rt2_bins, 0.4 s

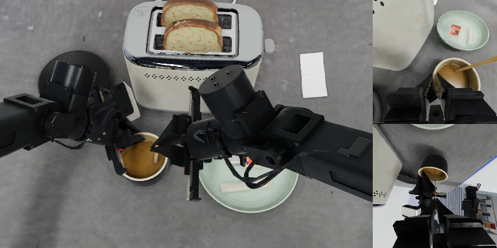R 234 62 148, 11 77 -63, -99 1 -16, 1. L 297 109 54, 21 -58 -79, -93 -36 1, 10. Camera -4 1 703, 45 2 -89, 2 -100 -1

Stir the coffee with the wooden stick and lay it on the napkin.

0 122 139 128 147 138 134 255 128 128 128 128 128 128 255
